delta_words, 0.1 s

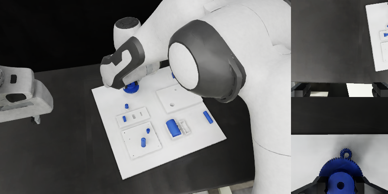R -53 739 590, 0 100 0, 93 1 38, 33. L -297 498 281, 2 100 -1, 97 -2 23, 78. Camera 796, 0 81 58, 100 0 0

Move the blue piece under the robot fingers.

R right 2 up 5 near 8 tipaway 0 close 33
